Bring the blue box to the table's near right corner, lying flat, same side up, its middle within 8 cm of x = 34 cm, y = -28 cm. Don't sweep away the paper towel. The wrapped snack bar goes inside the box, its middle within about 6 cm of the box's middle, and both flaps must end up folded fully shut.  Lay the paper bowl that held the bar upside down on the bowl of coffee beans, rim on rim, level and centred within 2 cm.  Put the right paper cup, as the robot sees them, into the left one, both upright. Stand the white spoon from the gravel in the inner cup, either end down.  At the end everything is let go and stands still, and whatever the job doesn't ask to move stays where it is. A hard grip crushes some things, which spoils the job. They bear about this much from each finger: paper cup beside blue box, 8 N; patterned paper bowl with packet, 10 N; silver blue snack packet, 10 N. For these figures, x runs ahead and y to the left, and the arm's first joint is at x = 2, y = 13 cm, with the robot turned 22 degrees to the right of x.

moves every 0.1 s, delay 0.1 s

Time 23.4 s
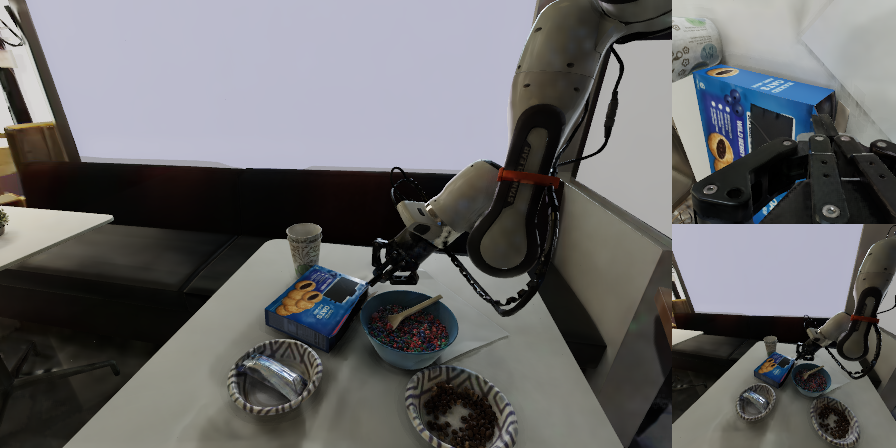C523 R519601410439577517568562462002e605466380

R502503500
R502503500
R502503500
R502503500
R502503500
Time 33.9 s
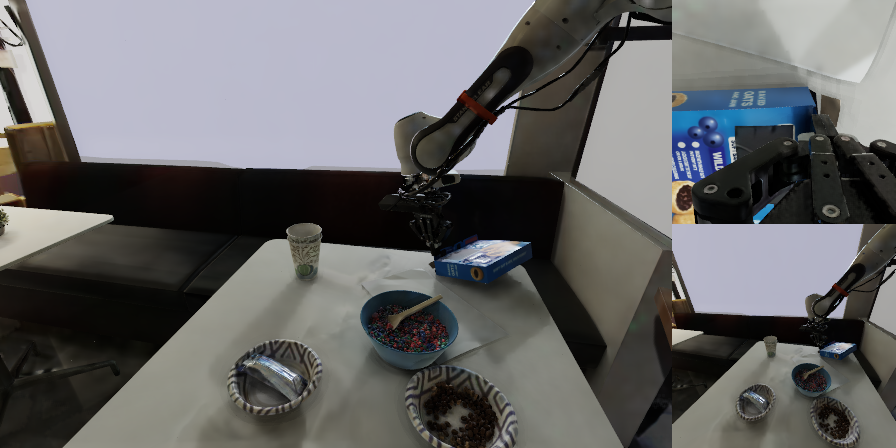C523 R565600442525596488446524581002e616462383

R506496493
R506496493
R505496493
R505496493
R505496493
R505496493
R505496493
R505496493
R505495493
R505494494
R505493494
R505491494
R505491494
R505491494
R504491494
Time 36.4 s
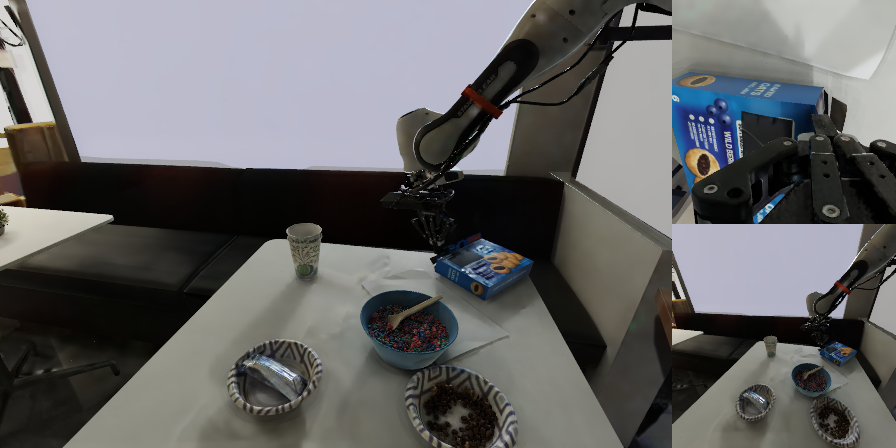C523 R566598440525596488446524581002e617459382

hold
hold
R500502499497500498514
R500503499495499497508
R501504499490499495522
R501505502486499494513
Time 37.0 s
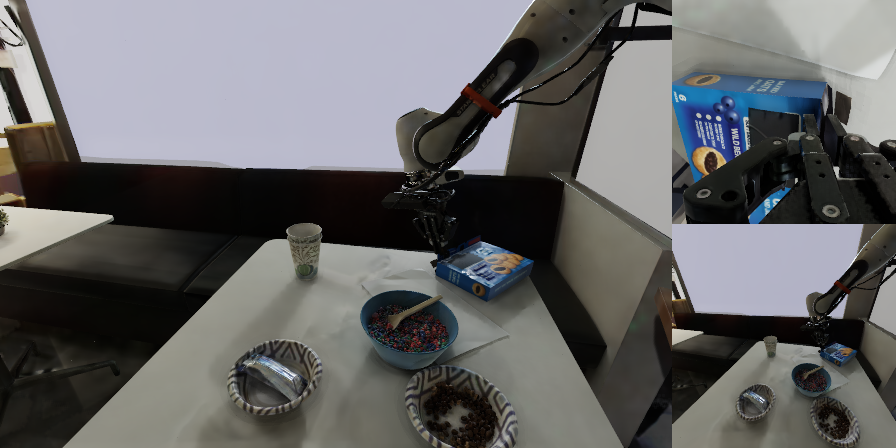C523 R567597438527595485448528581013e617460383

R502506505482500495530
R503508508479501496521
R505509509477501496534
R506509510476502497528
R505514508480502498525
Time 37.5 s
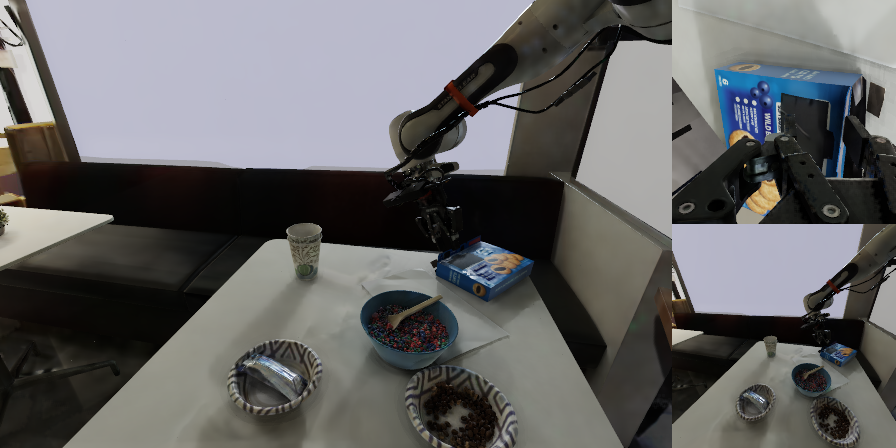C523 R572594437535586463453550573046e615468386

R504518506485501499516
R503524501491500500507
R503526497495499500500
R504526495497499500500
R505524495
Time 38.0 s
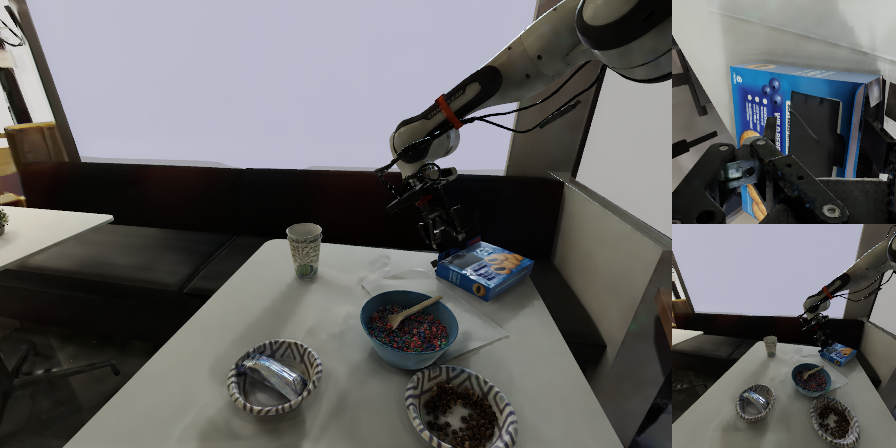C523 R575598435535579449457562566067e614480390

R505522500
R506522505
R507520514
R508519522
R511518528
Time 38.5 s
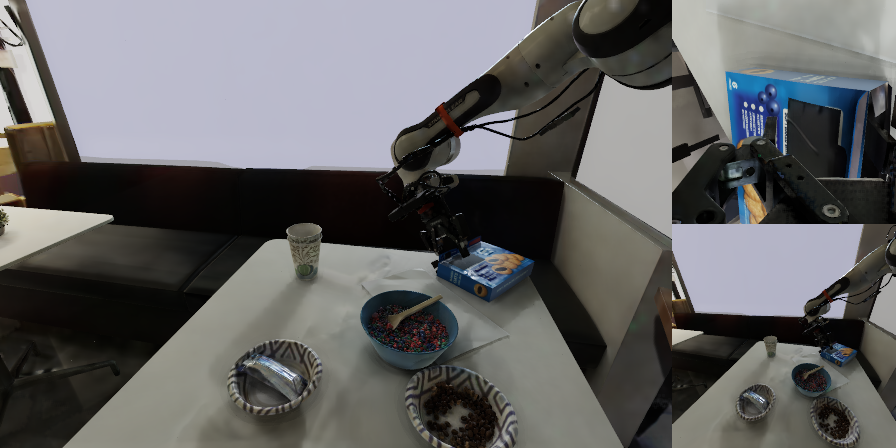C523 R576602434535578448457563565067e615483391

R515516531
R519515531
R521514531
R518514528
R516514524
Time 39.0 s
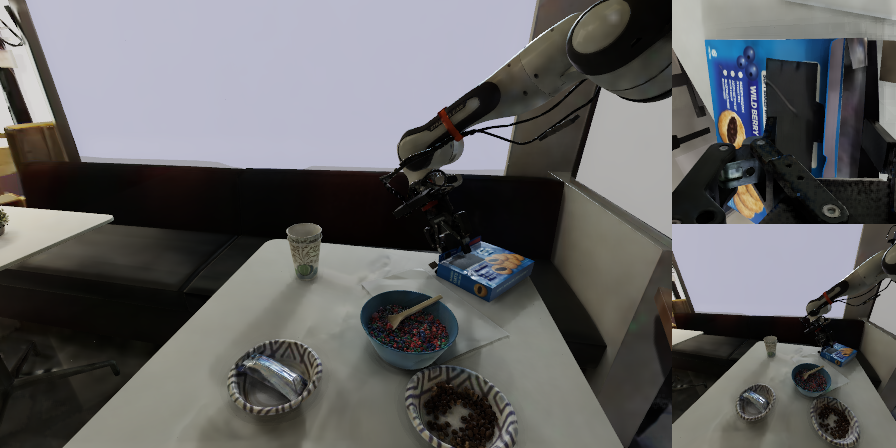C523 R581603442533579448457562566067e615488392

R511513517500497499500
R508512512500497499500
R506511509500496499500
R506510508500496499500
R506510507500496498500
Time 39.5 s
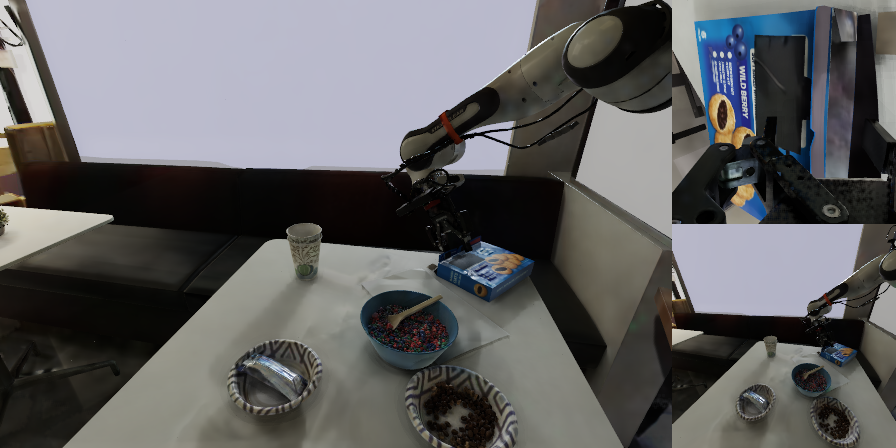C523 R583604446532579447457562566067e616492393

R506510507501497498500
R505509507501497498500
R504506507501498499500
R502502506
R501499504e495500498
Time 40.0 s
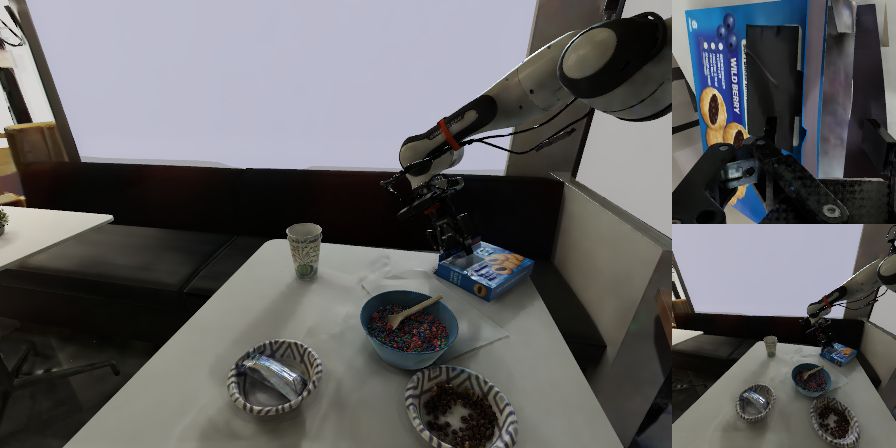C523 R584607447534578448456563564067e615495393

R500498503e496497498
hold
R496499497
R497499497
R499499498
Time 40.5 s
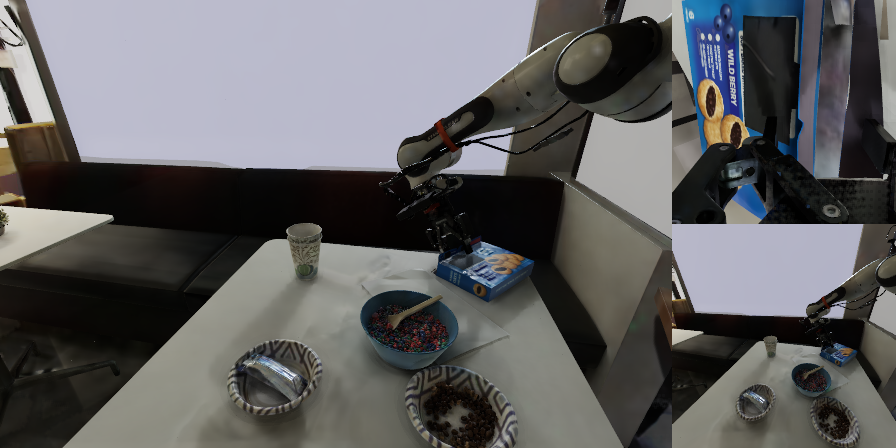C523 R584607448536578449456562564067e613496392

hold
hold
hold
hold
hold
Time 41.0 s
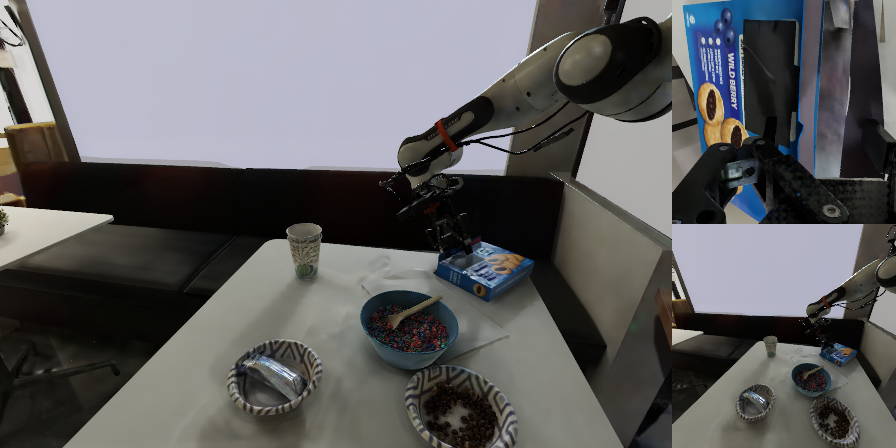C523 R584607448535578448456562564067e613496392

hold
R501499498
R501500498
R501500498
hold
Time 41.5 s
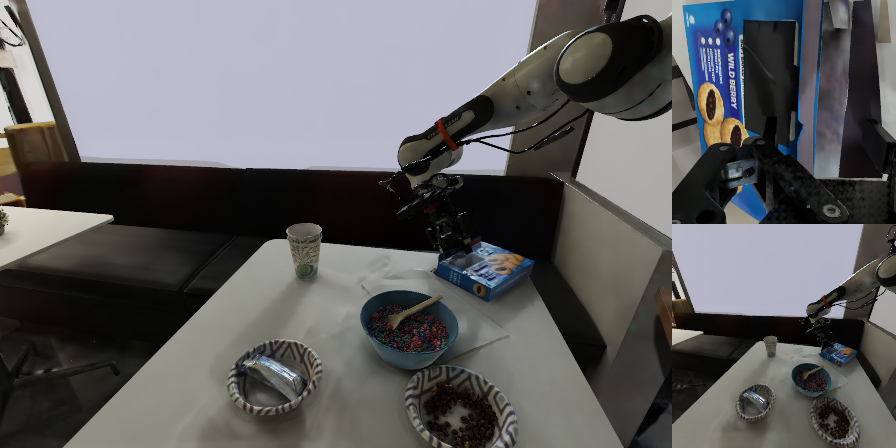C523 R584607448535578448455562565067e613496392

hold
hold
hold
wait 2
R496495501
R493490501
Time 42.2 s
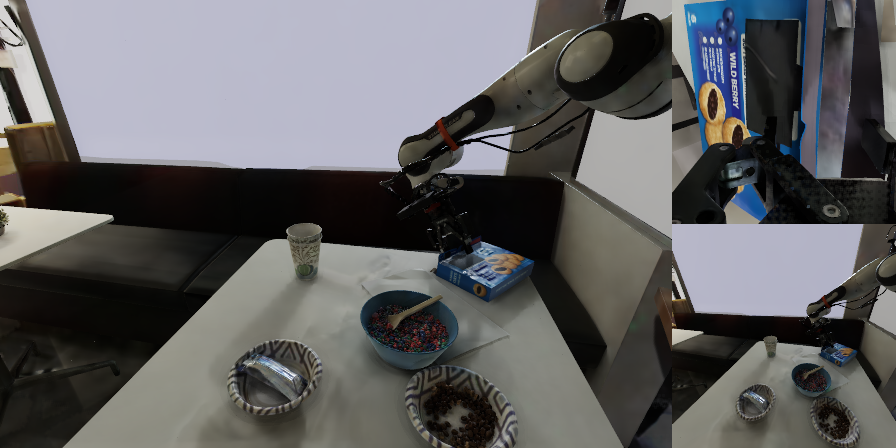C523 R584607447535578448455562564067e613495392

R484478503501500500500
R477467505502499500500
R467456511508497505500
R460450517514495510500
R453454501516486515500
